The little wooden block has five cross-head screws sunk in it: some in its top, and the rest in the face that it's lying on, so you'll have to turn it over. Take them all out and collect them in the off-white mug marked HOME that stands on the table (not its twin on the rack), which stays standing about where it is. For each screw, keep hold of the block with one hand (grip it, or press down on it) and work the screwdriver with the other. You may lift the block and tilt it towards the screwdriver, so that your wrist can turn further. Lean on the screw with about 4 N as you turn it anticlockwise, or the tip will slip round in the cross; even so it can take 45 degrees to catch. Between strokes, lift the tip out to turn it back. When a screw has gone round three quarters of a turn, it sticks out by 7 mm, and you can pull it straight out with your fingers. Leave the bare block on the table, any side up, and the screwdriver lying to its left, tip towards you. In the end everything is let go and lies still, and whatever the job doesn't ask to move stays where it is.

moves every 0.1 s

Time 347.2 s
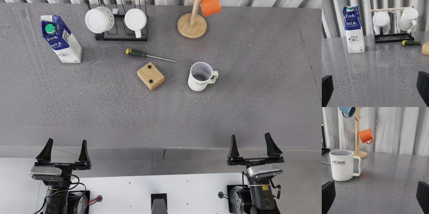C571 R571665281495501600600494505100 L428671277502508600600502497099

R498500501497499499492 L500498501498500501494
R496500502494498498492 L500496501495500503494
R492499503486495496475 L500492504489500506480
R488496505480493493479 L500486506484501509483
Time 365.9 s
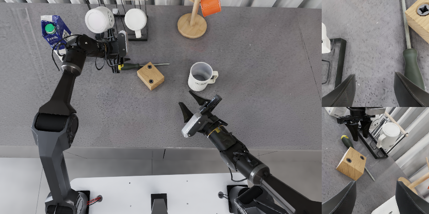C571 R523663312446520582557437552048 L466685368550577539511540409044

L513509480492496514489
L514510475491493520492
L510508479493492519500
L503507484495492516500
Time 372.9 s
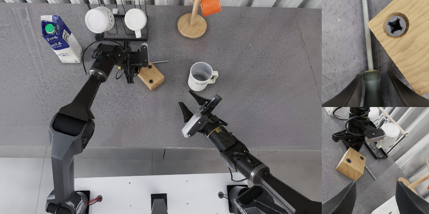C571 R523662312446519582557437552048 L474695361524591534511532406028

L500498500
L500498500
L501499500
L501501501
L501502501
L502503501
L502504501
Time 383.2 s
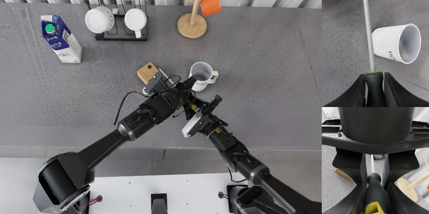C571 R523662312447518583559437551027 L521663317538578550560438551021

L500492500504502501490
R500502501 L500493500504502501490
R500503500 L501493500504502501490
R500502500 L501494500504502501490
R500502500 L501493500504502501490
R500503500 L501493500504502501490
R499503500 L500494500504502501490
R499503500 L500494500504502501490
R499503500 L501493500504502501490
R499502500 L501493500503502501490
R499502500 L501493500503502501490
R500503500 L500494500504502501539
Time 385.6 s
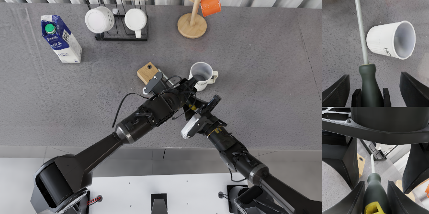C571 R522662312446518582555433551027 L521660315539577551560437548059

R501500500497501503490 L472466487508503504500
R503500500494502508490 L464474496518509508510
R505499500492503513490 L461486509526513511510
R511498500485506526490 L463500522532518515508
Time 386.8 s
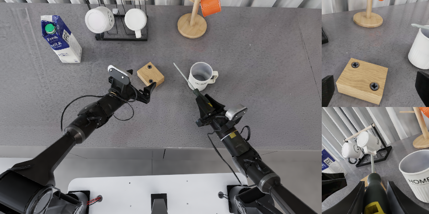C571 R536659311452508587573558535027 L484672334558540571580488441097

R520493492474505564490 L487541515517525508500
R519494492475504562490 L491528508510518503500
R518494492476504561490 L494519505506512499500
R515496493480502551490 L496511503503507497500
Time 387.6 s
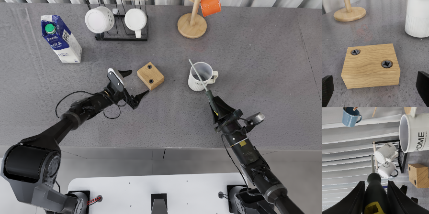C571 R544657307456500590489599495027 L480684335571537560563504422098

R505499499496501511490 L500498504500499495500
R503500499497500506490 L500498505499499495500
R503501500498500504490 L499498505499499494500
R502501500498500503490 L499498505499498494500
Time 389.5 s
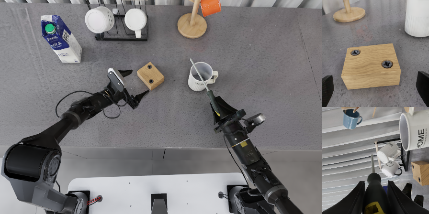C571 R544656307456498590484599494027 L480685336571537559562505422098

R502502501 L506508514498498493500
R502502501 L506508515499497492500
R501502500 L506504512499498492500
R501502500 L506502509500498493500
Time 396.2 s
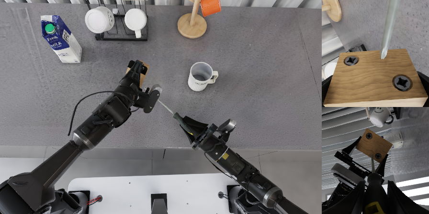C571 R519657291426500567486598484027 L478656328511567574460571442088

R492499493500496501490 L498489502503500503490
R496499497 L498490504503499501490
R498499498 L498490505504500501490
R498499499 L498491505504500501490
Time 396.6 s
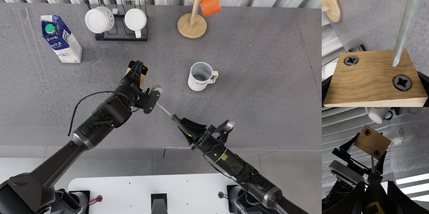C571 R518657290425500566486598483027 L478655327511567573459570442088

R498499499 L498491505504499501490
R498499499 L498491505504499500490
R498499499 L498491505504499500490
R498499499 L498491505504499500490
R498499499 L498491505504499500490
R498499499 L498491505504499500490
R499499499 L498491505504499500490
L499492504503500500490
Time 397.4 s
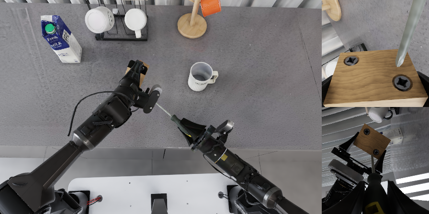C571 R518657289425500566486598483027 L478655328510566574459571442088

L499493503
L500495502
L500496502
L500497502
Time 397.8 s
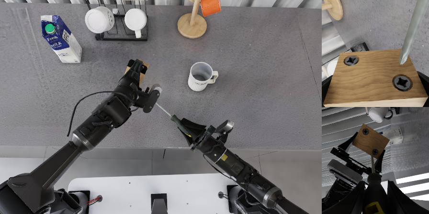C571 R518657289424500566486598483027 L478654328510566575460571443088

L500497502
L500497502
L500497502
L500497502
L500497502
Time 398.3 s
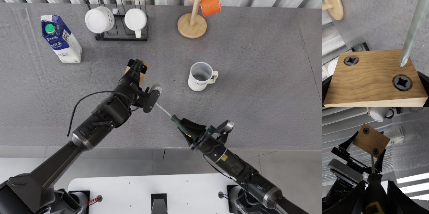C571 R518657289424499565485598484027 L478654328511566575460572443088

L500498502
L500499502
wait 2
L504498497501501500490
L508496493501503500490
L510495490501504500490
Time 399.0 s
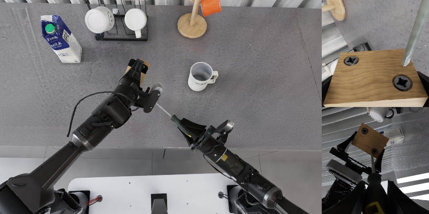C571 R518657289424499565485598484027 L479652328512565575459572444088

L512494488501504499490
L510496490501504499490
L508498492
L505500495
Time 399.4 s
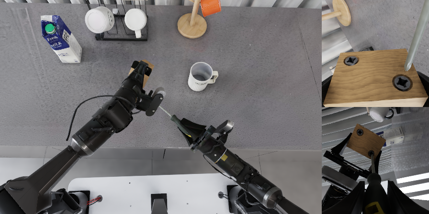C571 R518657289424499565485598484027 L482650325515563576458574447088

L503502496
L502503497
L501502498
L501502498
L501503498
L501503498
L501503498
L501503498
L501502498
L501502498
L501502498
L500502498
L500502498
L500502499
L500502499
L501503499
L501503498
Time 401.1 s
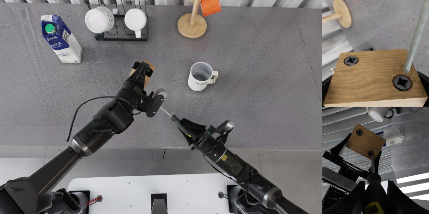C571 R518657289424499565485598484027 L483650325516563576457574448088

L502504498
L502504498499500501490
L501504498
L501504499
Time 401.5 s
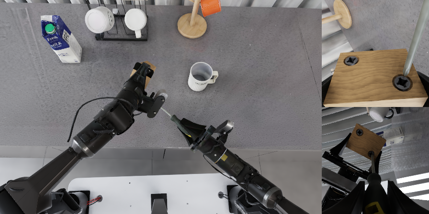C571 R518657289424499565485598484027 L483650324516563576457574448088

L500504499
L500504499
L500504499
L500504499
L499504500
L499503500
L499503500
L499503500
L499503500
L499503500
L499503500
L499504500
L500504500
L501504500
L501504500
L501504500
L500504500
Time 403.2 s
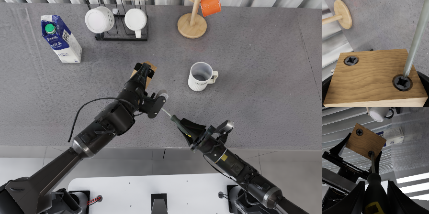C571 R518657289424499565485598484027 L484651324516563576457574448088

L500504500
L500504500
L500504500
L500504500
L499504500
L499504500
L499504500
L500503500
L500503501
L500503501
L500502501
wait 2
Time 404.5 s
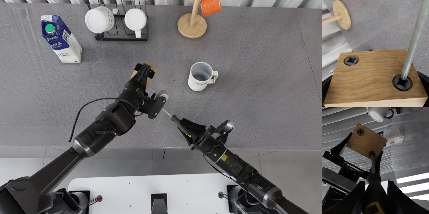C571 R518657289424499565485598484027 L484651324516564576457573447088

L502501499499501500490
L505501497499502500490
L508501495500503500490
L510501494500504500490
L517501488500506500490
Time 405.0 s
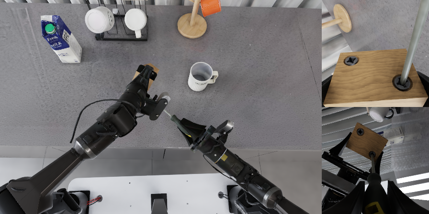C571 R518657289424499565485598484027 L486651323517564575455573448088

L523501483500508500490
L520501486500507500490
L518500488499506499490
R500498502509501491490 L518500489499505497490
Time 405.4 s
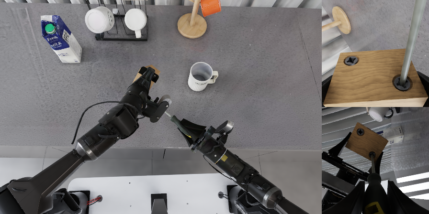C571 R518657289424499565486598485027 L486652322516564575452572450088

R500498502518502483490 L518499489499505497490
R500498503534502469490 L518499490499505496490
R501497503545503459490 L519499490499505496490
R501497503552503453490 L519498490499505496490
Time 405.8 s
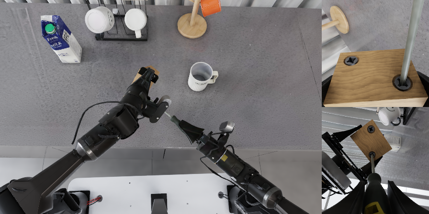C571 R518657289424500565518596521027 L485652322515565575451571449088

R501497503554503451490 L520498491500505495490
R500496502554503450490 L520497491500506495490
R500496502555503450490 L521496491500506494490
R500496502555504449490 L521496491500505494490
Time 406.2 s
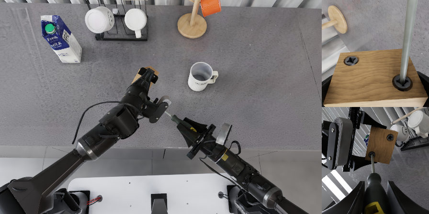C571 R518656289425499566558545568027 L485653322514565575450570449088

R500497501554504450490 L521495491500505494490
R499498501554504450490 L521495491500505494490
R499498501553504450490 L521495491500505494490
R499498501553504450490 L521494491500505494490
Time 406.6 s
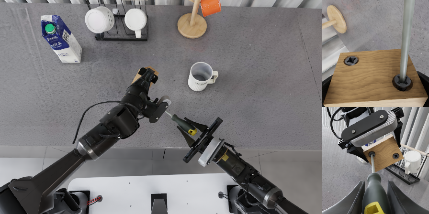C571 R518655289425499566561463570027 L485653322514565574450569448088

R499499502552504451490 L521494491500505493490
R499500502552505451490 L521494491500505493490
R499501502552505451490 L521494491500505493490
R500501502544504458490 L521494491500505493490
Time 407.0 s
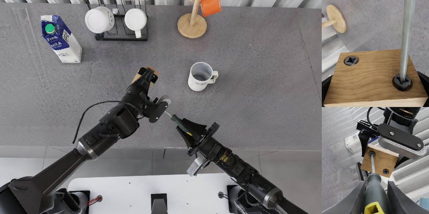C571 R517655288424498565524406525027 L485653322514565574450569448088

R501501503535504467490 L521493491500505493490
R502501504519503481490 L512493498500503493490
R502501504508503491490 L503493505501500493490
R502501505500502498490 L493493511501497494490
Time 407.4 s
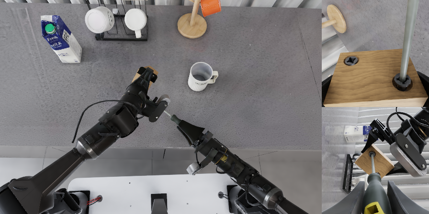C571 R516655288424498565502400500027 L485653322515565574452570448088

R502500504 L485493515501494495490
R502501504492501506490 L487494512501495496490
R503501504487501511490 L492494508501497496490
R503500504474500523490 L499495504501499497490
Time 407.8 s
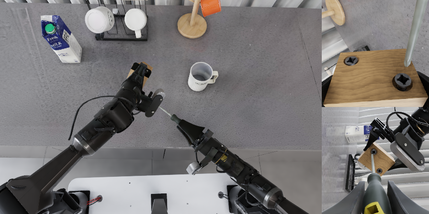C571 R517655288424499565507400506027 L480653325512565575455571445088

R503499504463500533490 L503495501501500497490
R504499504453499542490 L503494501501501497490
R504500505447499547490 L504494501501501497490
R504500505444499550490 L504495500501501497490
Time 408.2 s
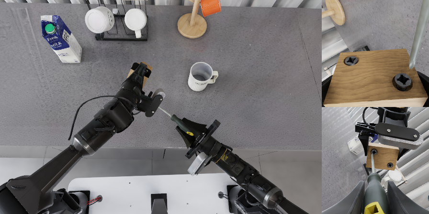C571 R517655288424500565543425550027 L480653325512565575456571445088

R504501505443499551490 L505494500501501497490
R504502505443499551490 L505494500501501497490
R504502505443499551490 L505494500501501497490
R503503504443499551490 L506494500501502497490
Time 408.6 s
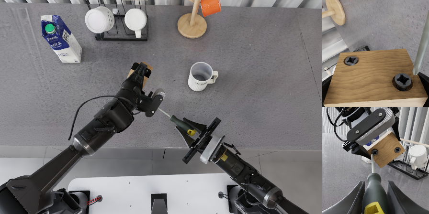C571 R517655289424500565565496576027 L481653325512565575456571445088

R503504504443499550490 L506494499501502497490
R503504503443498550490 L505495499
R502505502443498550490 L504496499
R501505501444498549490 L504496499
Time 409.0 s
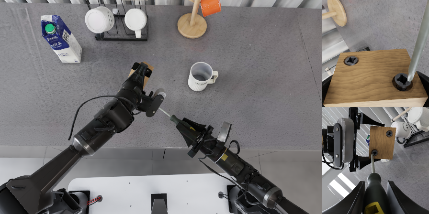C571 R517656289424499565546571554027 L481652325513565575457572445088

R501505500445498549490 L504496499
R501505500447498546490 L504496499
R500505500449498544490 L504496500
R500505500461498534490 L503496500
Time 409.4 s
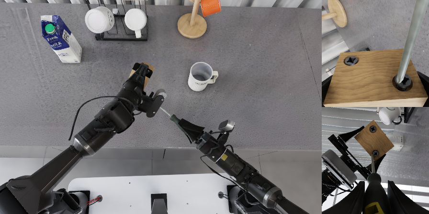C571 R517656289424499565502600504027 L482652325514565575456572446088

R500504499471499524490 L503496500
R501503499484499513490 L503496500
R501503499492500507490 L503496500
R501502500496500503490 L503496500
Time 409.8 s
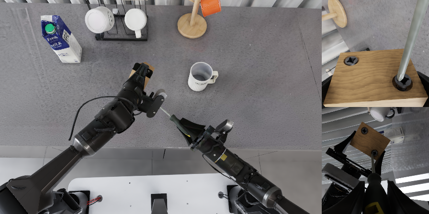C571 R517656289424499565487598486027 L482652325514565575456572446088

L503496500
L502496500
L501497500
L501498500
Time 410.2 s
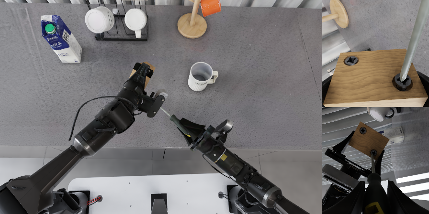C571 R517657289424499565486598484027 L483652325515564575456572446088

L500498500
hold
hold
hold
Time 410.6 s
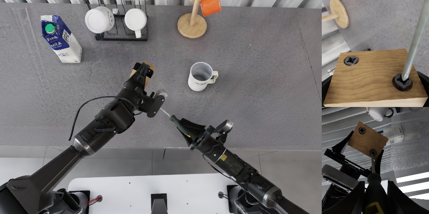C571 R517657289424500565485598484027 L483652325515564575457572446088

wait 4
L498498501
L495497501
L494497502501499500490
L494497502
L495499502
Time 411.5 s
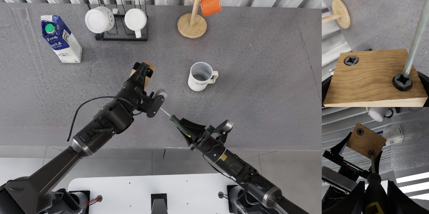C571 R517657289424500565486598483027 L483651325516564575457573447088

L495500502
L496501502
L496501502
L496501501
L497501501
L497501501
L497502501
L496502501
L496502502
L497502501
L497502501
L497502501
L496502502
L495503503
L495503503500498502490
L494504503
L495504502
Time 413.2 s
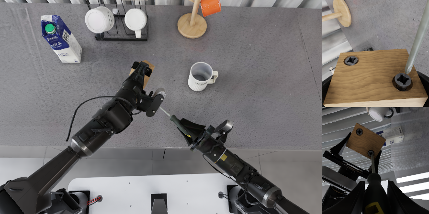C571 R517657289424500565485598484027 L482650325516563576458574447088

L495504502
L495504502
L495504502
L495504502
L495504502
L495504502
L496504502
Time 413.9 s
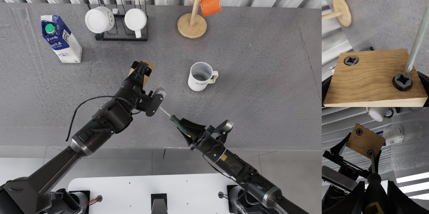C571 R517657289424500565485598484027 L482650325515563576458574447088

L497504501
L498504500
L498505500
L498505500
L498505500
L498505500
L498504500
L498504500
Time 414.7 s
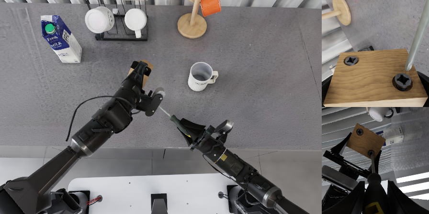C571 R517657289424500565485598484027 L481651325514563576458574447088

L499503500
L499503500
L499503500
L499503500
L499503500
L499503500
L499502500
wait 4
L504502498499501500490
L508503496499503500490
L510502494499503500490
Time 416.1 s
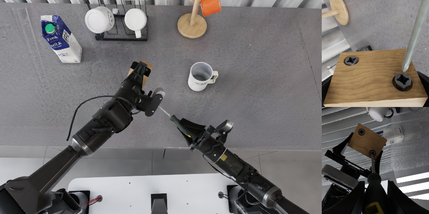C571 R517657289424500565485598484027 L481651325514564576457573446088

L511501493500504500490
L520501487500506500490
L527500482500509500490
L522500485500507499490
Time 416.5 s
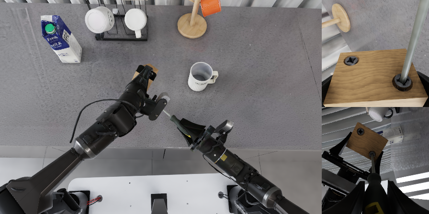C571 R517657289424500565485598483027 L485652323516564575454572448088

L514500491500504499490
R500499501510501491490 L513499491500504498490
R500498501519501483490 L513499492499504498490
R501498501535502468490 L513499492499504498490
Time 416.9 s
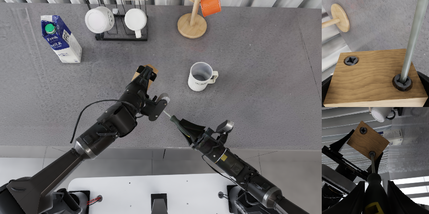C571 R518657289424500565496600496027 L485652323516564575453572448088

R501498501546503459490 L513499492500504498490
R501497502553503452490 L514498492500504497490
R501496501555503450490 L514498493500504497490
R500496501555503450490 L514497493500504497490
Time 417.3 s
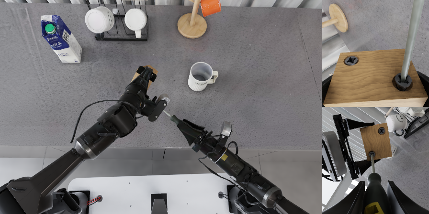C571 R518657289424500565542576549027 L484653322515565575453571448088

R500496501556503449490 L514496493500504497490
R500496500556503449490 L514496494500504496490
R499496500556503449490 L515495494501504496490
R499496500555504449490 L515494494501504496490
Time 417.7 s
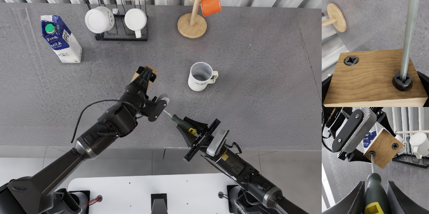C571 R518656289425499566566502575027 L484653322514565574452570447088

R499497500555504449490 L515494494501504496490
R499498500554504449490 L515494494501504495490
R499499500554504450490 L515494494501504495490
R498500500545503458490 L515494493501504495490
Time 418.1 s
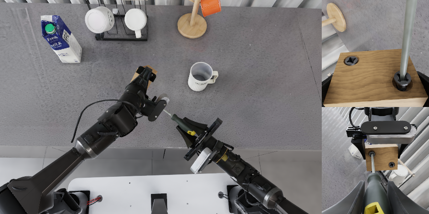C571 R517655288424498565545426550027 L484653323514565574452570447088

R499500501536503465490 L515494493501504495490
R500501502520503480490 L506494500501501495490
R500501502509502490490 L496493507501498495490
R501501503501502497490 L488493512501495495490
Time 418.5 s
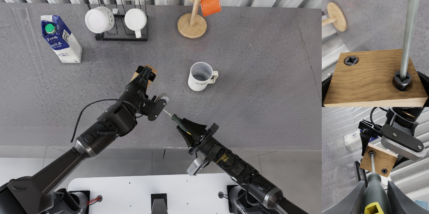C571 R517655288424498565525407527027 L483653323514565575453571447088

R501501503 L480494516501493496490
R501500503492501506490 L484494510501495497490
R501499503487500511490 L492495503501498497490
R502499503474500524490 L497496496
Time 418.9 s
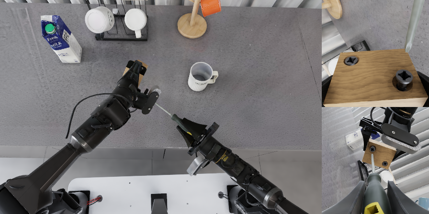C571 R517655288425499566530411533027 L477653327509565575457571444088

R501499503463499533490 L498497491500501498490
R502499504453498542490 L496496486
R502500504447498548490 L494497483500502498490
R502501504444498550490 L493499480500503498490
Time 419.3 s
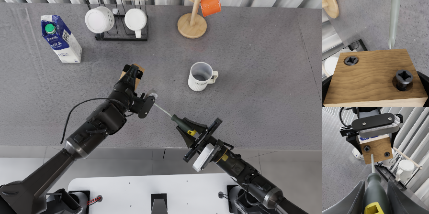C571 R517655289424499565559456568027 L474654323509566575457570443088

R501502503444498550490 L495500479500503499490
R501503503443498550490 L498500481500504499490
R501504503443498550490 L500500483500504499490
R501505503443497550490 L501500486500503499490
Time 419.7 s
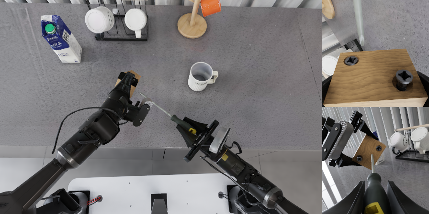C571 R518655289424499565561535571027 L471655318510567574456570443088

R500505502443497550490 L503501487500503499490
R499504501443497550490 L504501489500503499490
R499503500445497549490 L503501491500503499490
R499503499448497546490 L503500493
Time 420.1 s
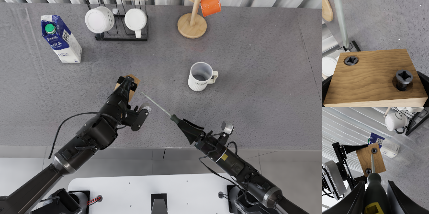C571 R518656290424499565524593529027 L470655315510567574455569443088

R498504498451497543490 L504500494
R498503498462498533490 L505500494
R499503499471498524490 L505500495
R499503499484499513490 L505499496
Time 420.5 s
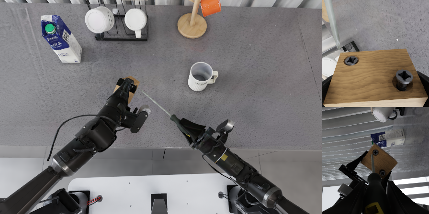C571 R517656289424499565489599489027 L470656314511567573455569443088

R499503499491500506490 L505499498
R500503499497500501490 L505498498
R500503500 L505499498
R500503500 L505499498
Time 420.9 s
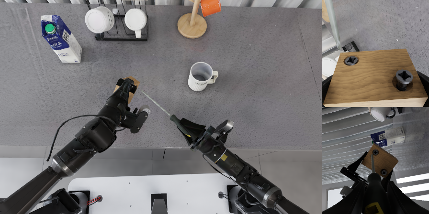C571 R517656289424499565486598486027 L470656314511567573455569443088

R500503500 L505499498
R500503500 L505499498
R500503499 L504499499
R500503500 L504499499
R500503500 L503498499
R500503500 L503498499
R500503500 L504499499
R500503500 L504499500
R500502500 L504499500
